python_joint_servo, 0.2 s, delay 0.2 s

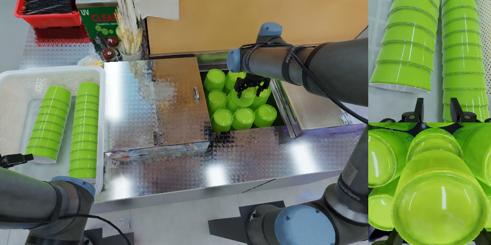R joints -86 -121 -103 -62 92 4, 536 -399 87, -25 0 -97, 0 -100 1, 85. L joints -15 -90 -140 -66 60 73, 324 470 158, 40 -50 -77, 1 -83 55, 35. Camera 62 15 878, 42 -12 -90, -14 -99 6
right.servo_j([-1.498, -2.117, -1.790, -1.080, 1.603, 0.067])
right.gripper.move(0.085)
left.servo_j([-0.269, -1.567, -2.437, -1.159, 1.050, 1.283])
left.gripper.move(0.035)

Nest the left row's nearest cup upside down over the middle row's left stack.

right.servo_j([-1.499, -2.121, -1.785, -1.082, 1.601, 0.066])
right.gripper.move(0.069)
left.servo_j([-0.258, -1.592, -2.443, -1.133, 1.055, 1.294])
